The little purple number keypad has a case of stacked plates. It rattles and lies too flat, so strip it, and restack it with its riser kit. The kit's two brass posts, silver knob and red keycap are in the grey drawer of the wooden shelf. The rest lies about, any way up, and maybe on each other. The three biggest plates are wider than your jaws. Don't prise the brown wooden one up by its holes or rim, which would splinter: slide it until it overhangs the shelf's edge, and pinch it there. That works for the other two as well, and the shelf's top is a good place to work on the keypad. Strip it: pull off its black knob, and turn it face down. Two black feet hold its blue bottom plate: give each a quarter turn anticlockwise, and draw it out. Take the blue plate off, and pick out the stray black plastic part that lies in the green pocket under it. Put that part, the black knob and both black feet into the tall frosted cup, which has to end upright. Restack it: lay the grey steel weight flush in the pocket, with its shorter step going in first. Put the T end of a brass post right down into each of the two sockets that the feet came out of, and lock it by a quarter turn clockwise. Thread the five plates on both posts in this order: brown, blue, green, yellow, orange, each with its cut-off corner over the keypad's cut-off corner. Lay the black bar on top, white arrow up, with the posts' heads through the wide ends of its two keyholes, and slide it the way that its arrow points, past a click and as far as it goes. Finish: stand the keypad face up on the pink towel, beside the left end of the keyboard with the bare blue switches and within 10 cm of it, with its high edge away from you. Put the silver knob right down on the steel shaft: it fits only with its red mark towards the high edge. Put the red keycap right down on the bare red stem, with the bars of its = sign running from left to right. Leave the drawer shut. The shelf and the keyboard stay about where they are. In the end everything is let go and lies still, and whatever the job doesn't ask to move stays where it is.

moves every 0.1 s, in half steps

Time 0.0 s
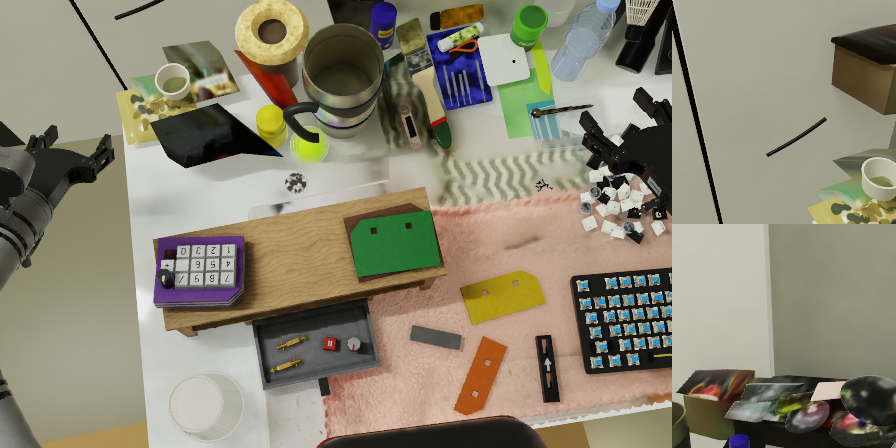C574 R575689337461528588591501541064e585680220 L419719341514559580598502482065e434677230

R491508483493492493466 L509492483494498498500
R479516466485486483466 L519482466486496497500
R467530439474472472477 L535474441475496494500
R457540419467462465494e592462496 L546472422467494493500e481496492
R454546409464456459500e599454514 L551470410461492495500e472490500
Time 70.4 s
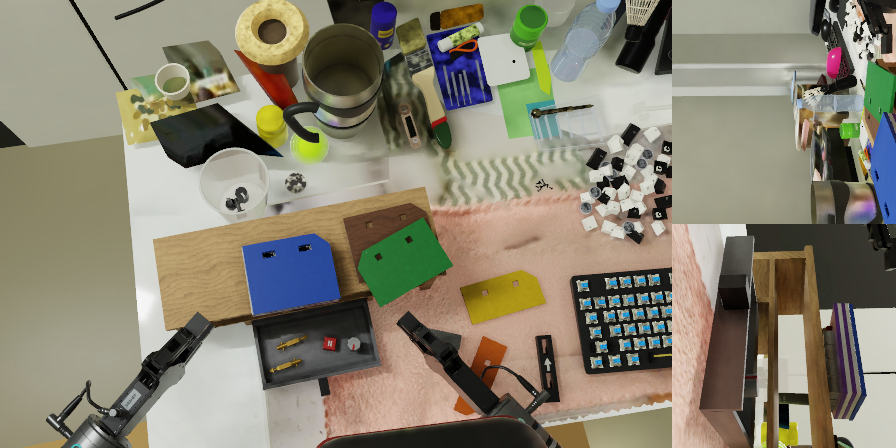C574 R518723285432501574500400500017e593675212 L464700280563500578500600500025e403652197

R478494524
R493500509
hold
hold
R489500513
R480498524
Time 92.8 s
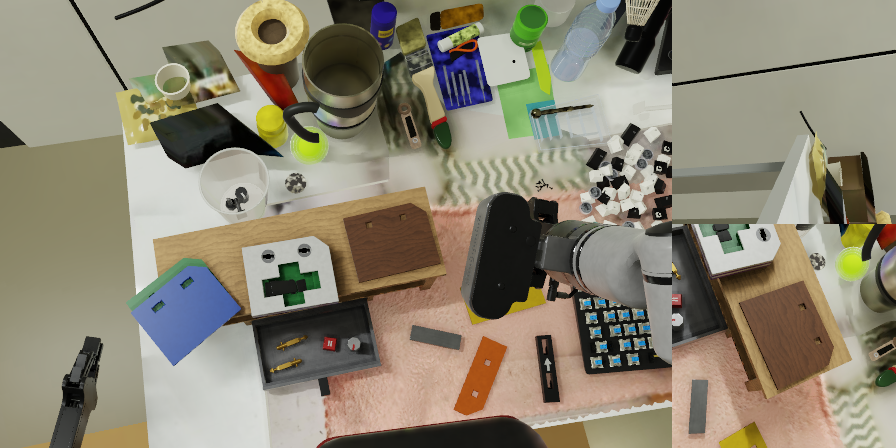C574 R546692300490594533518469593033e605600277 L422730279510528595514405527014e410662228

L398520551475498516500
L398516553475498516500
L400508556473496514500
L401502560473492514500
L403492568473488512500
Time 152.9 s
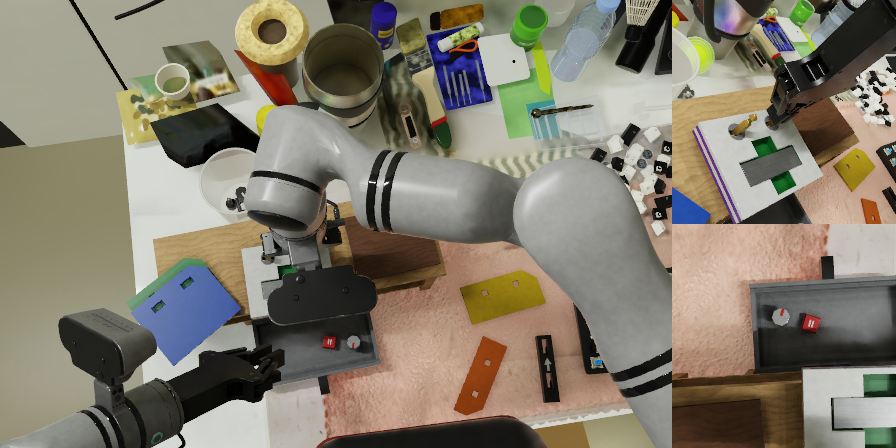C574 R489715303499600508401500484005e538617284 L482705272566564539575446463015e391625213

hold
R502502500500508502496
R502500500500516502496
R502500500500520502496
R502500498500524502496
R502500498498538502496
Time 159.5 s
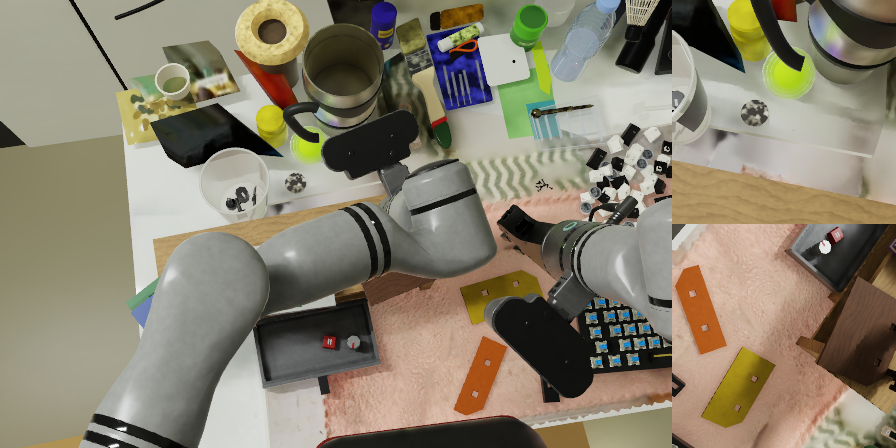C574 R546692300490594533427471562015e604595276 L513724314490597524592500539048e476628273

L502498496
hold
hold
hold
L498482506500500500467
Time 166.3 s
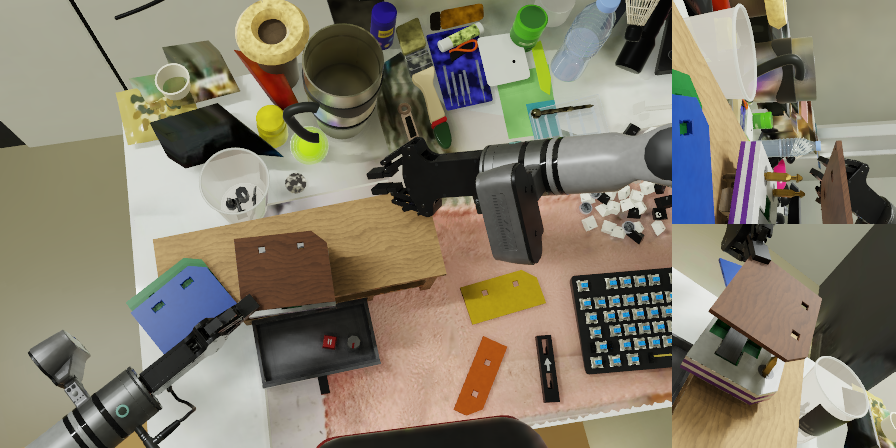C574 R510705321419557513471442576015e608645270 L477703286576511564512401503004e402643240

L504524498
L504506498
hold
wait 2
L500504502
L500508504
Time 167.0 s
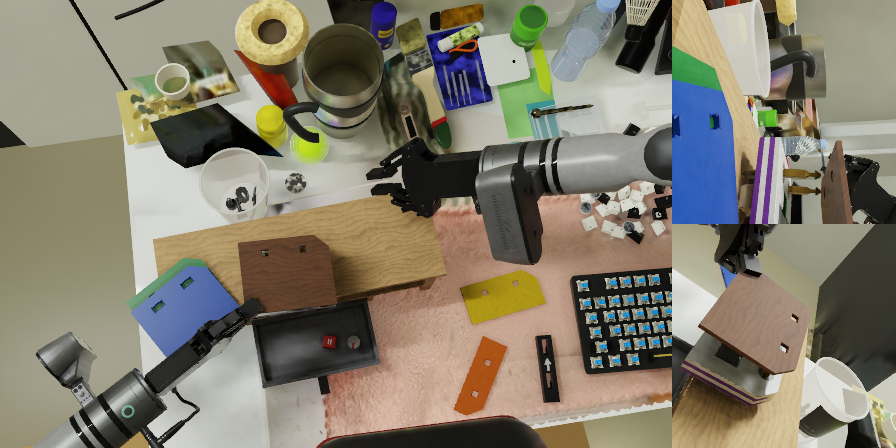C574 R509705321419557513471442576015e608645270 L477707286576511564512401503004e404647239

L500510504
L502512502
L502512502
L502512502
L500514502502500498497
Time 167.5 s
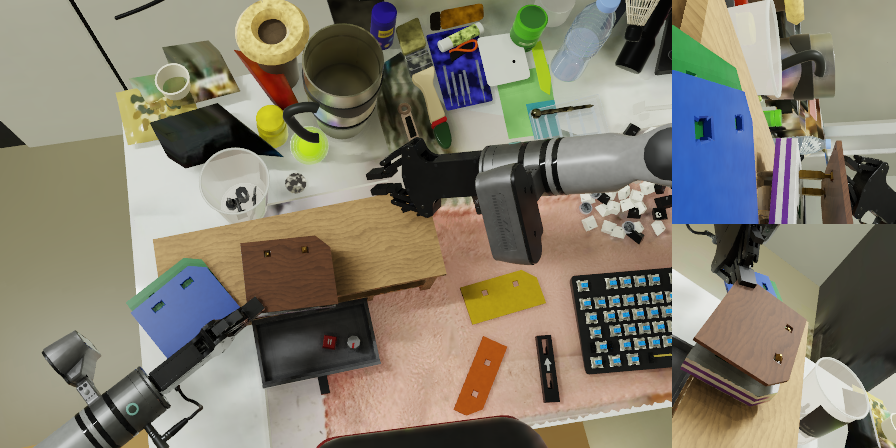C574 R509705321419557513471442576015e608645270 L477710287576510564511401503004e405650239

L500516500
L500518498504500496497
L500520500505500494497
L504512500
L506502498
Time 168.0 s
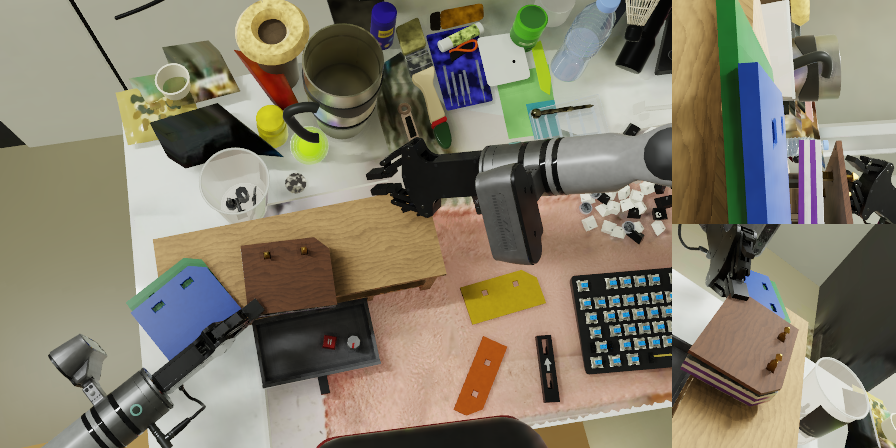C574 R509705321419557513471442576015e608645270 L477714287576506564508400500004e409657237

hold
hold
hold
L500500500500500500514
L500500500500500500507
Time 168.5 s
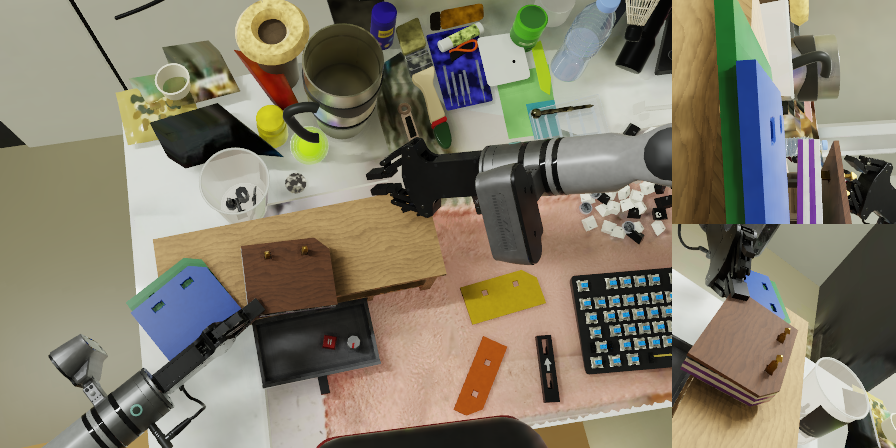C574 R509705321419557513471442576015e608645270 L477714287576506564508400500008e409657237

hold
hold
hold
hold
L491498491
L484498481
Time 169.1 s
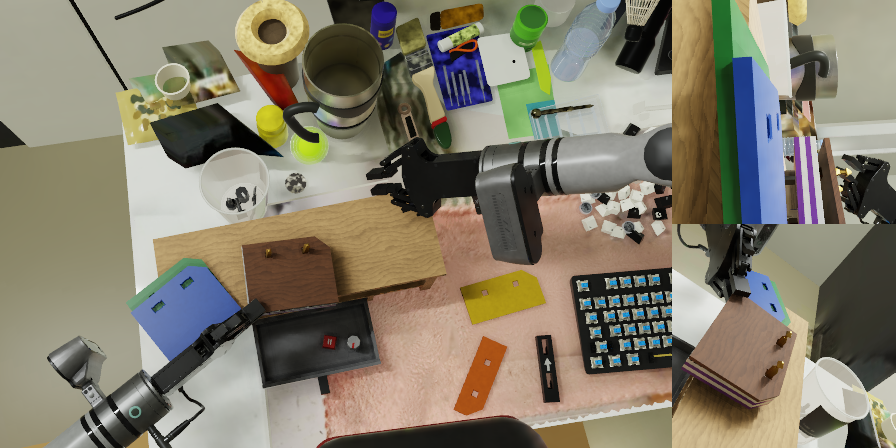C574 R509705321419557513471442576015e608645270 L477713286576505564508400499011e409657236

L480500476
L482502473
L481502465500496502500
L480502457500492500500
L475508464498470496500
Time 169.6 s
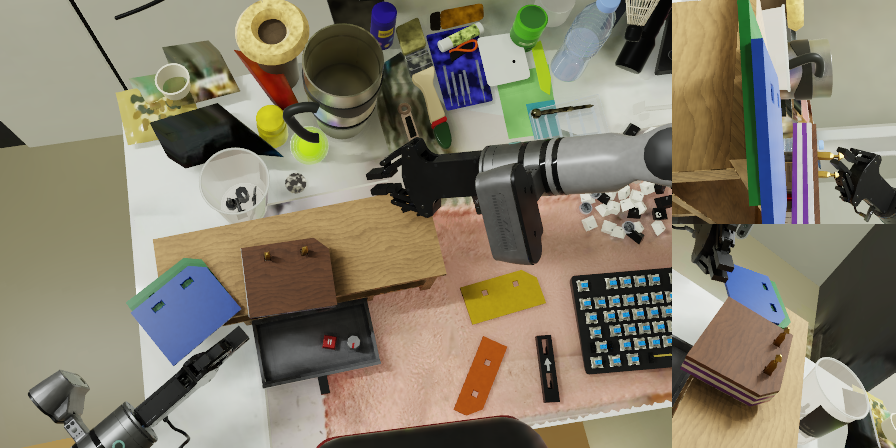C574 R509705321419557513471442576015e608645270 L472713278572505569508400499011e408658229

L468512475500452494500
L466516477499444488500
L464516477501440488500e556560425
L472522482499456490500e561554459
L481526490499472492500
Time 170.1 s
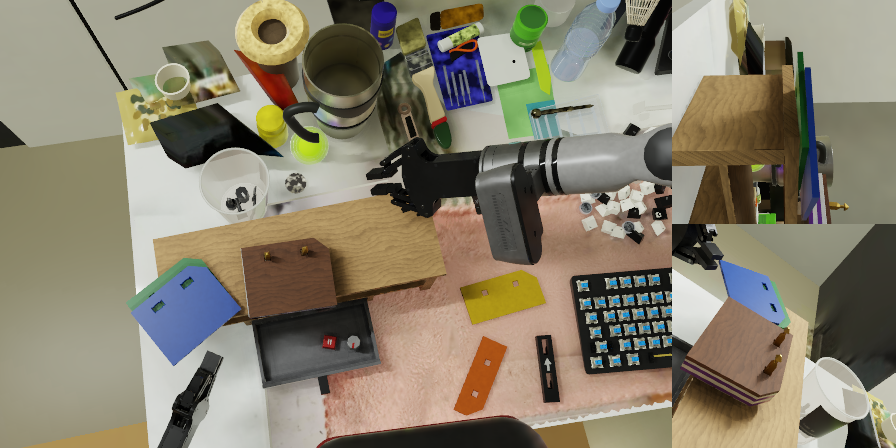C574 R509705321419557513471442576015e608645270 L463718273537501593501400500011e417670213

L484530499502486498500
L492536501
L496520504
L502504502
hold
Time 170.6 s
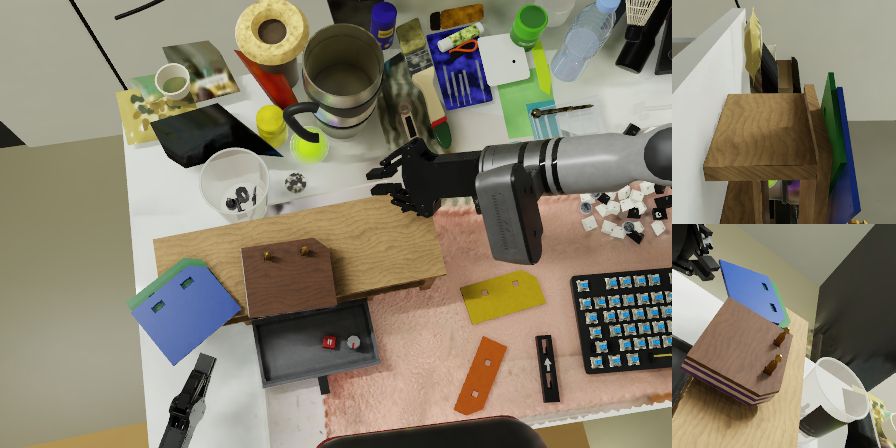C574 R509705321419557513471442576015e608645270 L461723273533500594500400500011e424675213

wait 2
L488500503500500500505
L476500506500500500505
L468500507
L469500509
L469500509
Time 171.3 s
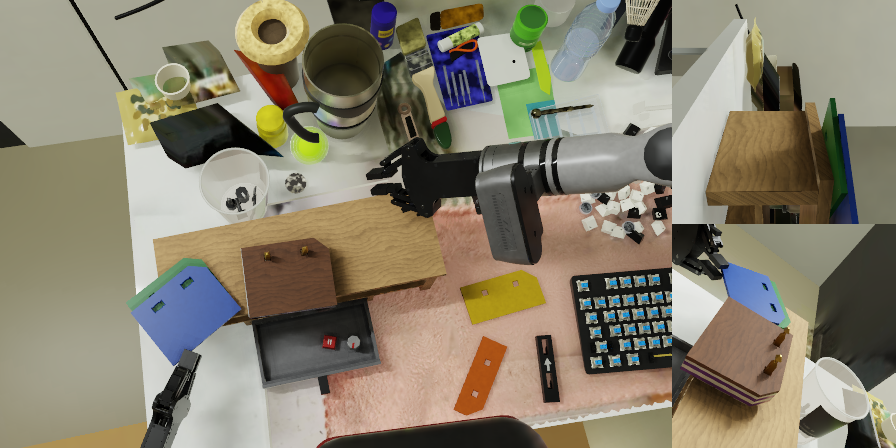C574 R509705321419557513471442576015e608645270 L455723274533500594499400500015e423674213

L468500507e499500512
L480500504e503502512
L494498504
hold
hold
hold
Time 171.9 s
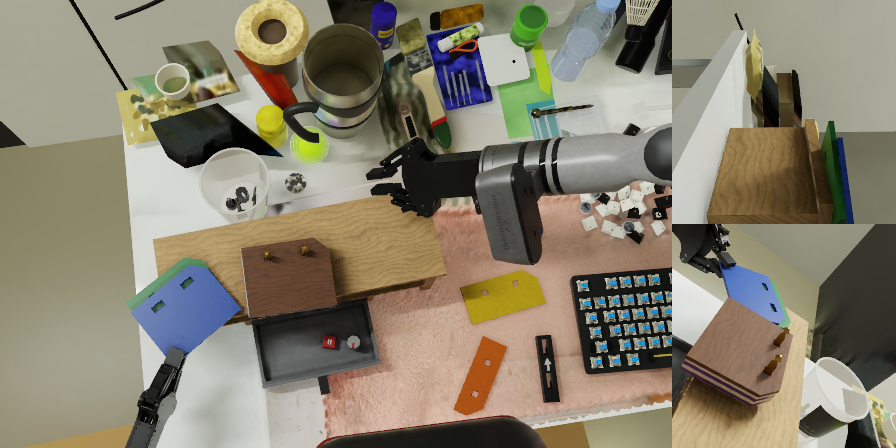C574 R509705321419557513471442576015e608645270 L452723274533500594500400500015e423674214

L500500502500500500485
L500500502500500500485
L500500500500500500493
hold
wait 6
R500500498 L496486500
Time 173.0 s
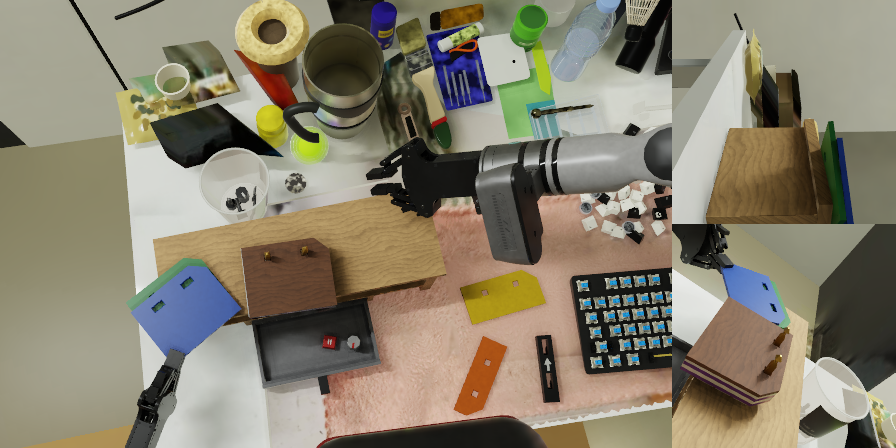C574 R509705321419557513471442576015e608645270 L452723275533500594500400500004e422673215

R500498498 L492474499
L490456501
L492446501
L509434507500510502497
L523428514498518502497
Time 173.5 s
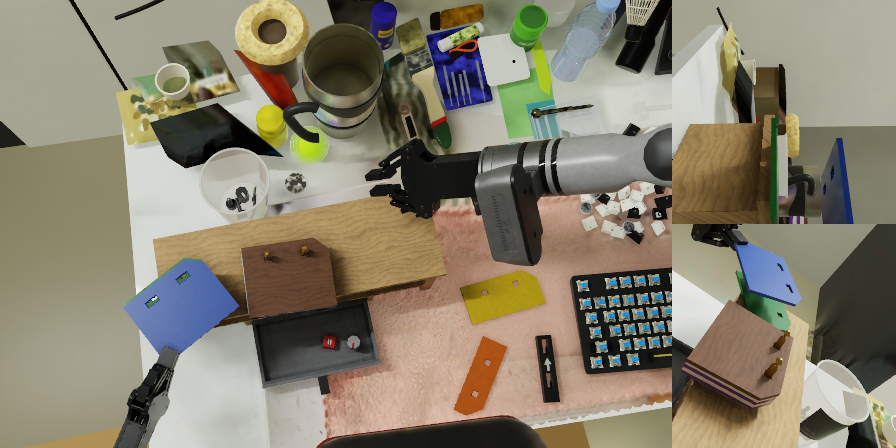C574 R509705321419557513471442576015e608645270 L453710275537501593501400501004e413665224

L553428530498534504497
L575432538498548506497
L590450545497558508497
L596466546497562508497e509408612
L573496536500546506497e518448569
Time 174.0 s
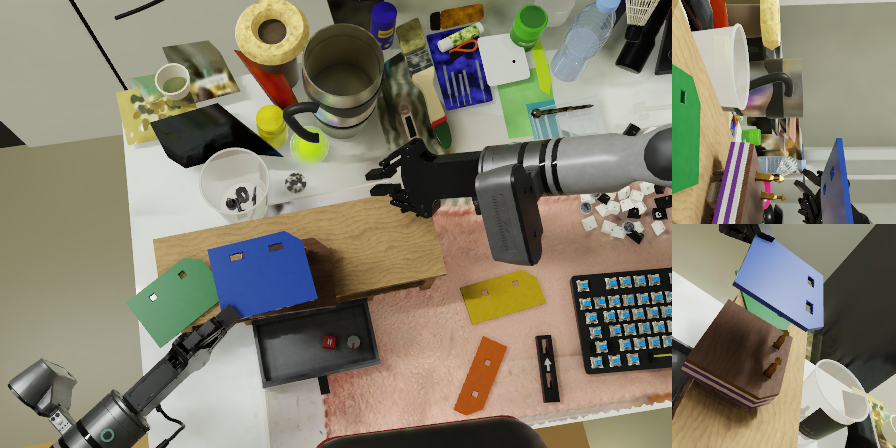C574 R509705321419557513471442576015e608645270 L473699284573507568506400504004e410647249

L546522522502528506497
L525542506498514504497
L510542503
L502526500
L502508498
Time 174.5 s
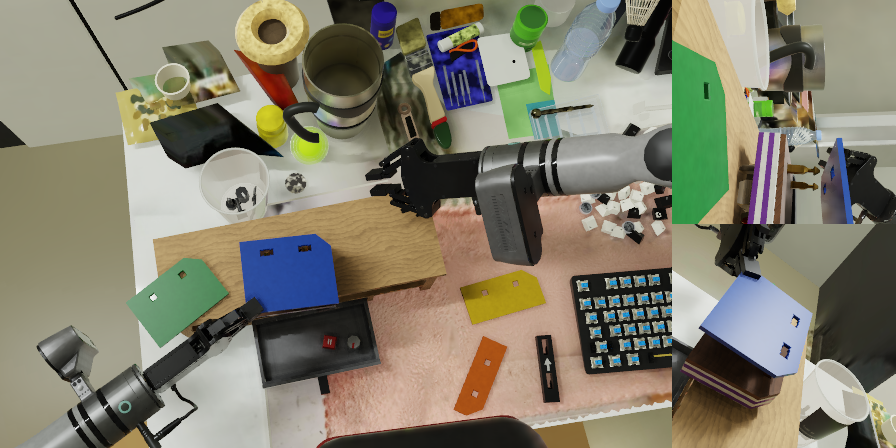C574 R509705321419557513471442576015e608645270 L478706286579509561509400503004e413649251

hold
hold
L502502502
L502508502502498498497
L500512502
L500512500
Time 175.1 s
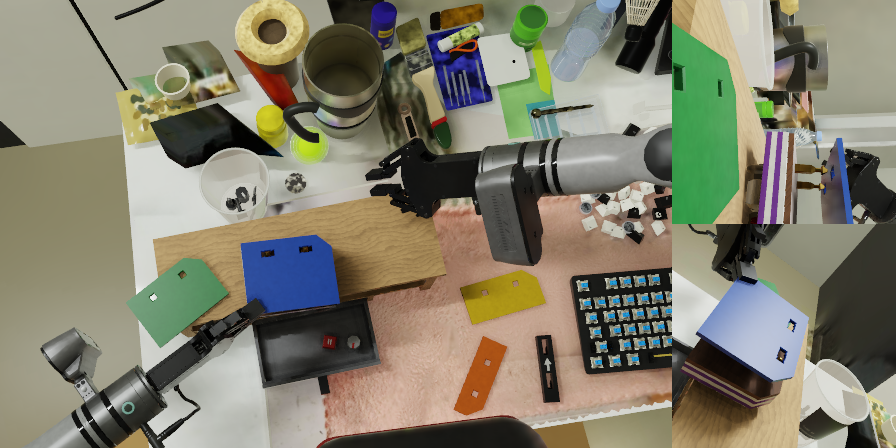C574 R509705321419557513471442576015e608645270 L478708286579508561508400502004e414651250

L500510502
L500512500
L500514500
L500516500502500498497
L500518502504500496497
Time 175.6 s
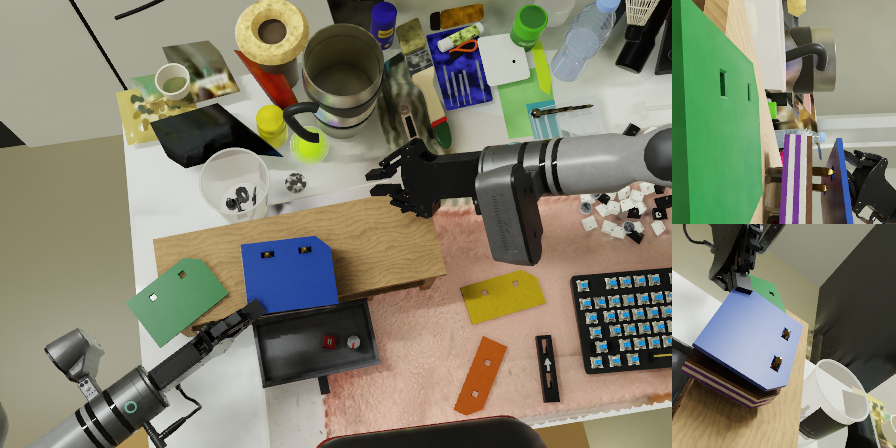C574 R509705321419557513471442576015e608645270 L478712286579506561507400501004e415655248

L500518500503500494497
L500510498
hold
hold
hold
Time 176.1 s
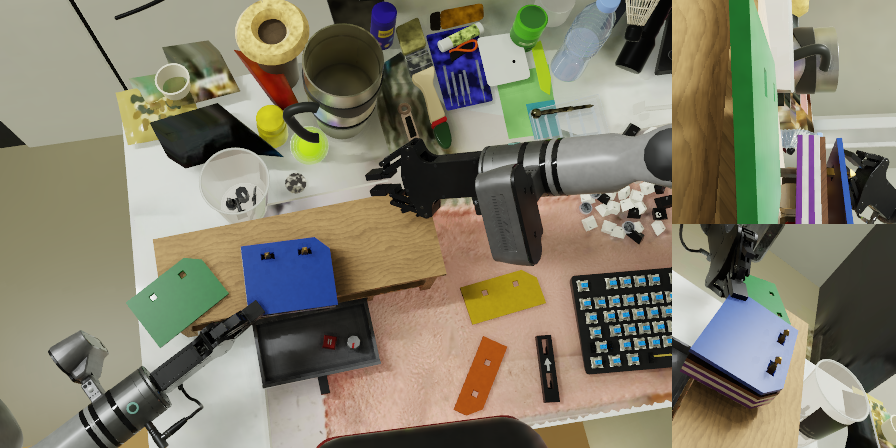C574 R509705321419557513471442576015e608645270 L477713286579504562505400500004e417659245

L502500500500500500514
L502500500500500500507
hold
hold
hold
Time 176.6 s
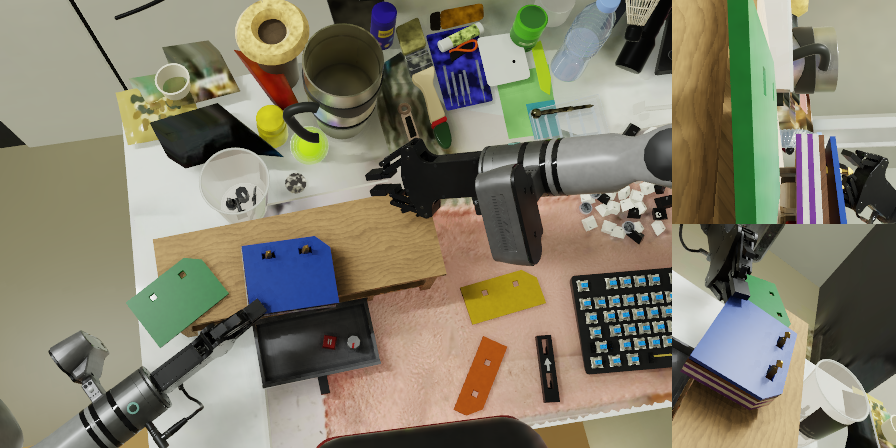C574 R509705321419557513471442576015e608645270 L478713286579504562505400500011e416659245

hold
L491500493
L481500484
L476500476
L476500474
L472502472500492500500
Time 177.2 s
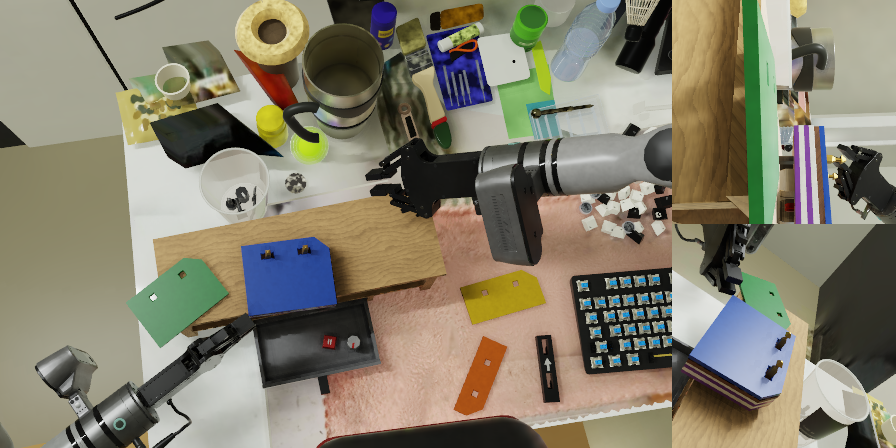C574 R509705321419557513471442576015e608645270 L474713281578503562504400500011e415660241

L468504473500482500500
L460512483500460498500
L453516496500444496500
L453520494497438492500
L453518496499436492500
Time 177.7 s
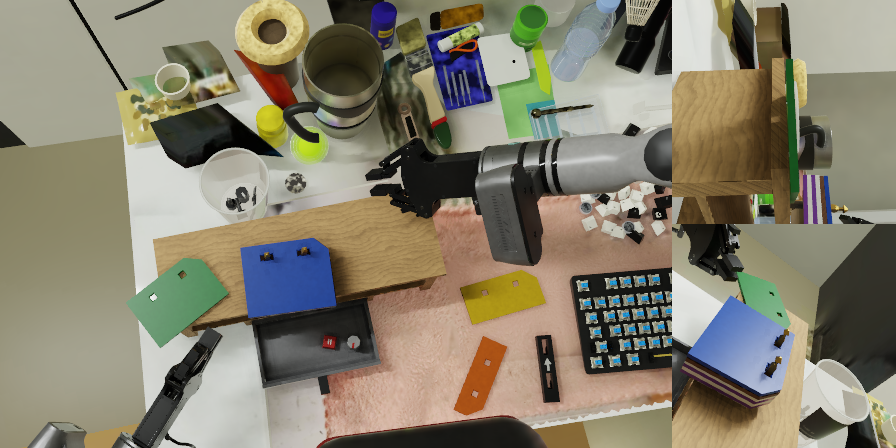C574 R509705321419557513471442576015e608645270 L464716279551501586503400500011e415666228

L461522495500452494500
L472526496500466496500
L478534502502482500500
L488540501
L492524501
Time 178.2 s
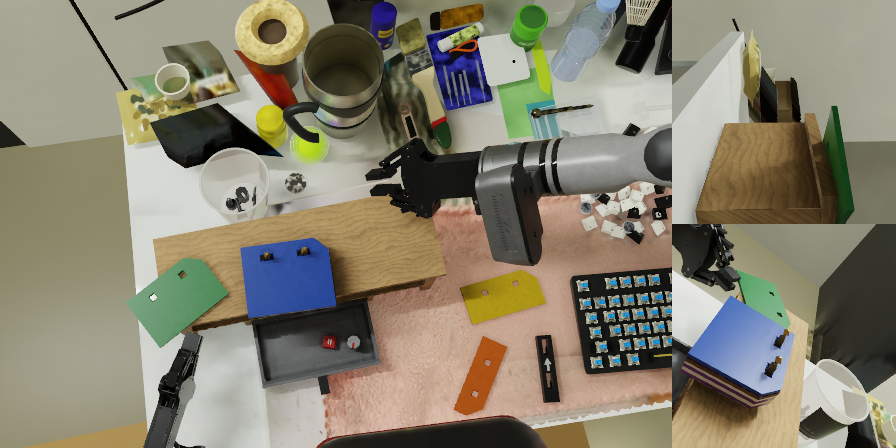C574 R509705321419557513471442576015e608645270 L457723279527500596500400499011e425675216

L498508498e508504505
Le503502510
hold
hold
hold
L490498499500500500505
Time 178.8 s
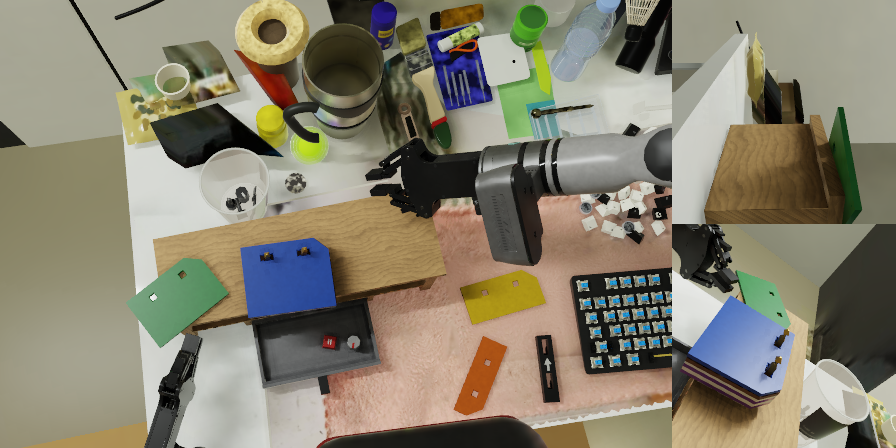C574 R509705321419557513471442576015e608645270 L456724279527500596500400500011e426675216

L478500498500500500505
L468500499
L464500499
L466500505
L469502511
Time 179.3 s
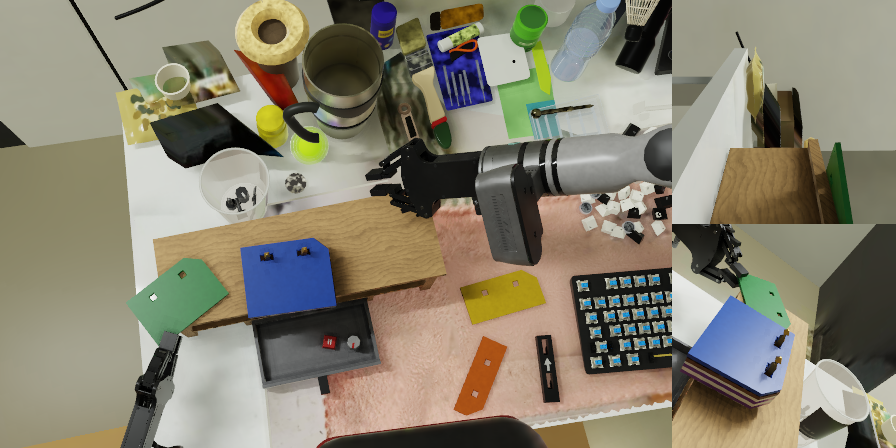C574 R509705321419557513471442576015e608645270 L450724279527500596499400500015e424674216

L483502507
L492500503e501500510
Le503500510
hold
hold
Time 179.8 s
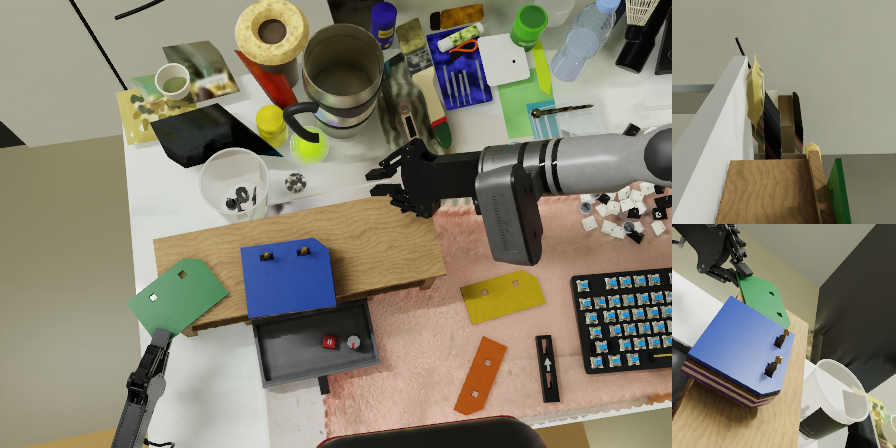C574 R509705321419557513471442576015e608645270 L447724280527500596500400500015e424674217

hold
hold
L502500500500500498484
L500500500500500500485
L500500500500500500493
hold
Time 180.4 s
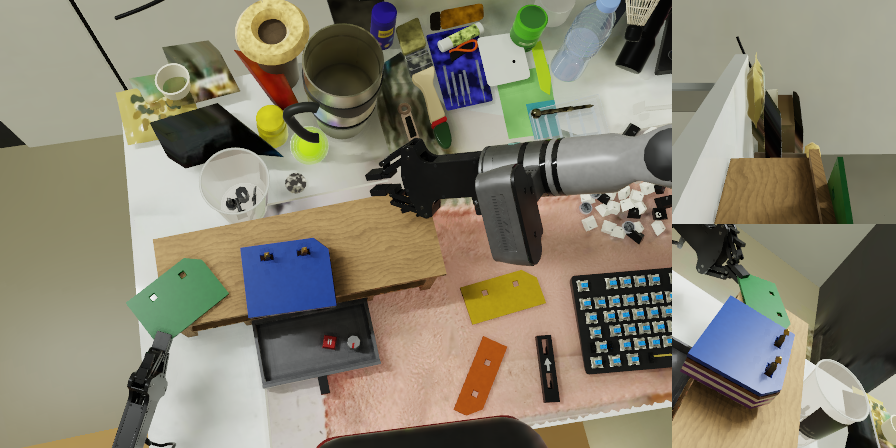C574 R509705321419557513471442576015e608645270 L448724280527500596500400500004e423674218

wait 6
R500502500 L498488500
R500502502 L496474500
L494452500
L494440500
L513432509500512502497
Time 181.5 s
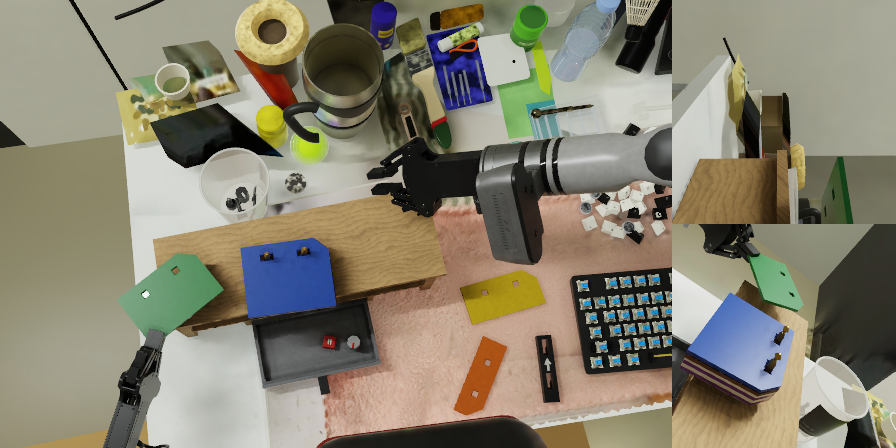C574 R510705321419557513471442576015e608645270 L448714280528500596499400501004e416667225

L531428515498520504497
L560428525496534504497
L583432531495546506497
L597448536495554508497e482406596
L603464538495556506497e499406588
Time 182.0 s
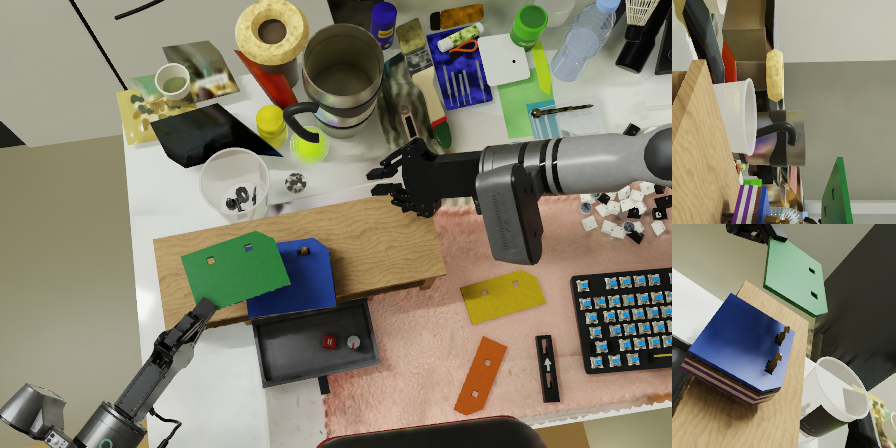C574 R510705321419557513471442576015e608645270 L468699286560507579505400506004e410651246

L577498528497542506497
L552522520498528506497
L527540506498514502497
L510542501
L502528498
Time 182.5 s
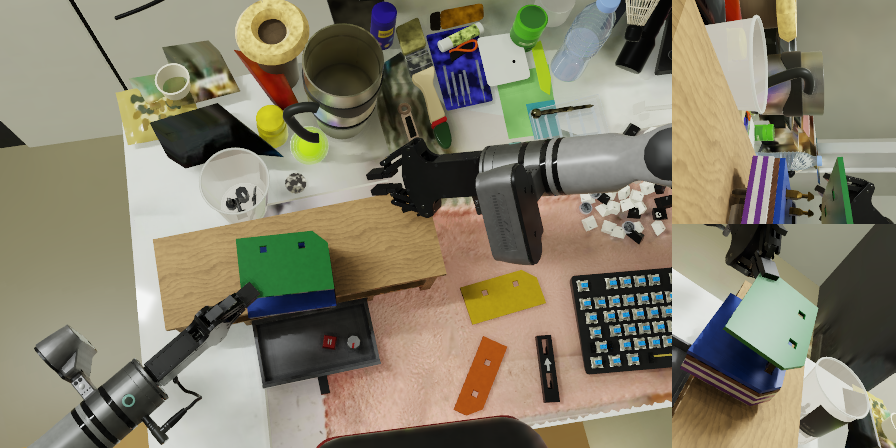C574 R510705321419557513471442576015e608645270 L477705290573510567508401506004e414648253

L502510498
hold
hold
hold
L500504500
L500510502
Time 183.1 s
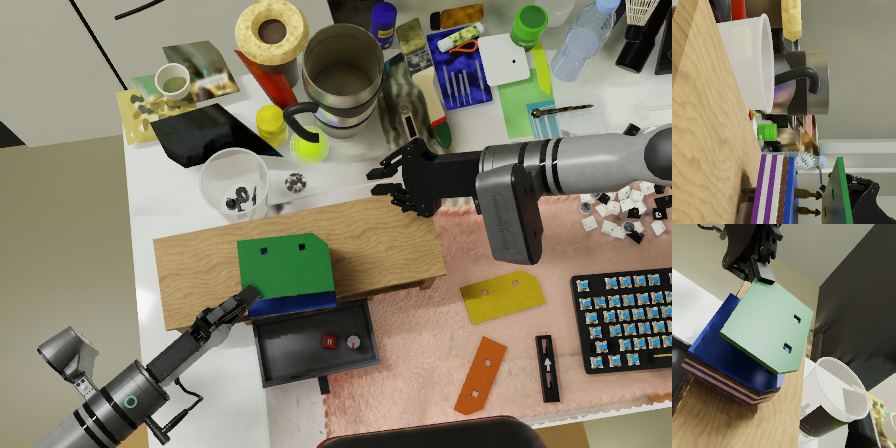C574 R509705321419557513471442576015e608645270 L477706290573510567508400506004e414649252

L502514502
L502514500
L502516500500500498497
L500516500
L500518500504500496497
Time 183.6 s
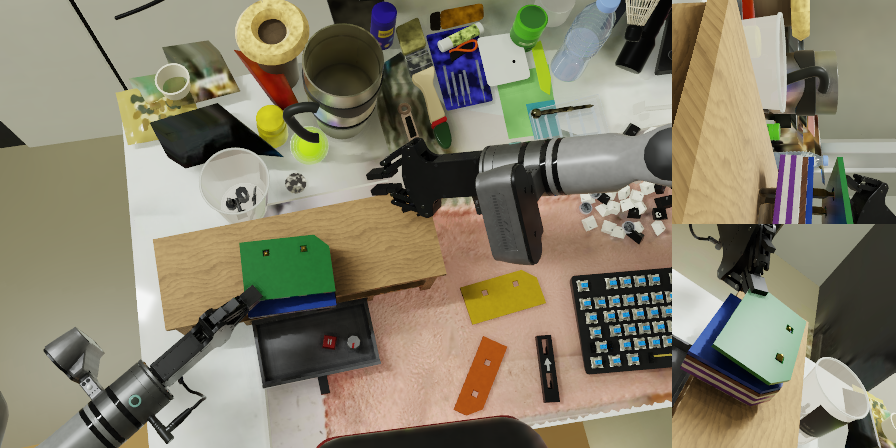C574 R509705321419557513471442576015e608645270 L477710290573508567507400505004e416653251

L500520500505500494497
L502514498
L502504496
hold
hold
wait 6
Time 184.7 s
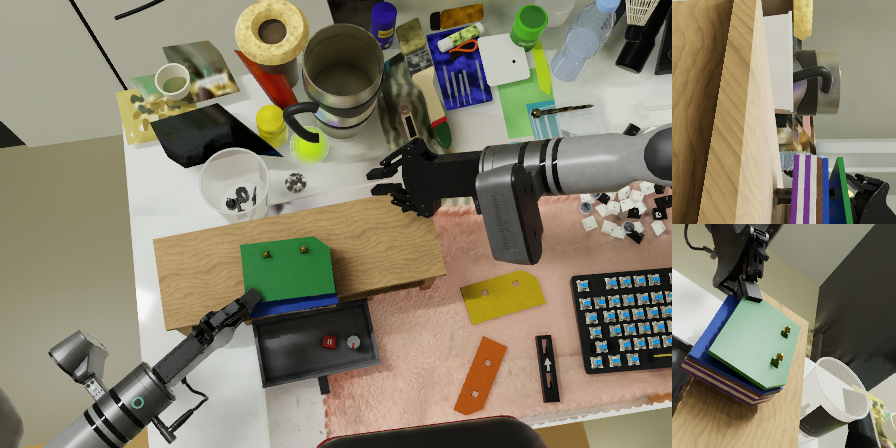C574 R509705321419557513471442576015e609644270 L477712290574505568504400503004e417657248

R517508493497502490540 L500500500500500500514
R535516485493504483540 L500500500500500500507
R562526479490506473537 L491500491
R582534475487508463518 L481502484
R594536472486510457508 L474500478
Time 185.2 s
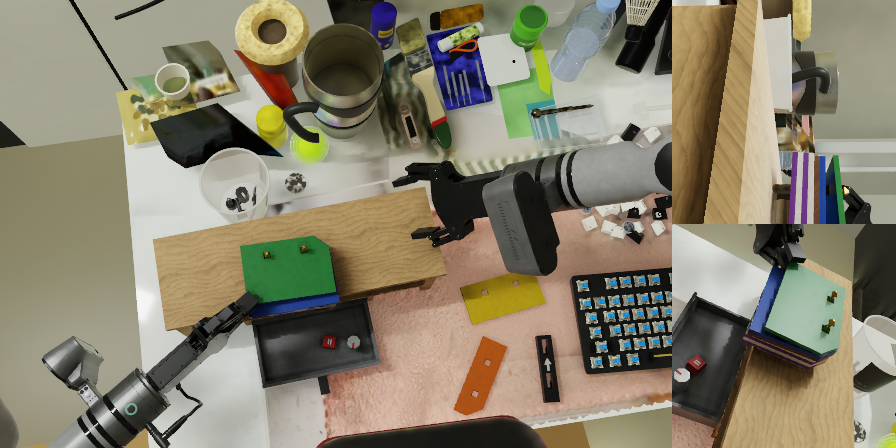C574 R523712314434575509465459584062e612634272 L475712288573505568504400503011e416657246

R596534472488512455500e511434507 L474500476
R598536470490512455500e504446506 L472500472
R600538466488510455500 L467500471
R600538466488512455500 L479500484
R596534468490514455500 L494500495
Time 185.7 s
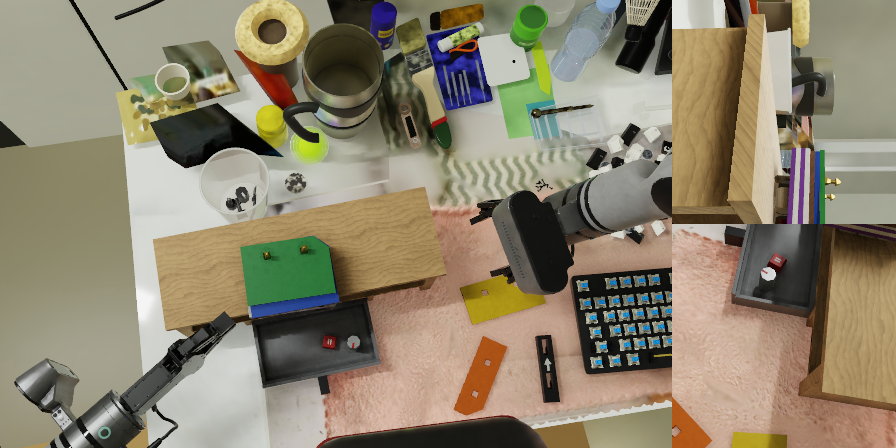C574 R545721306467594505466483592063e612621275 L469712282573505568504400503011e413658242

R592534466492512456500
R584532471495510458500
R564526477495508468500
R545518480496504478500e491516507
R523508490499502488500e498516500
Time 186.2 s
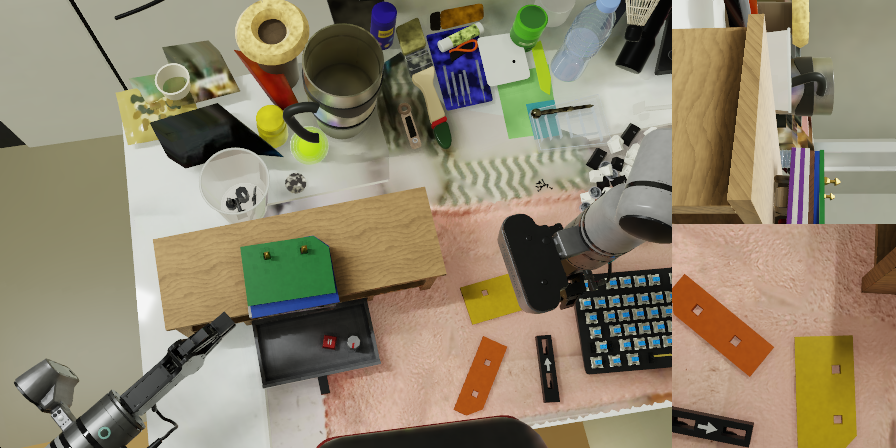C574 R565729299499600501472499596063e607619279 L469712282573505568504400503011e413658242

R505504494
hold
hold
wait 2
R490516495
R477530492
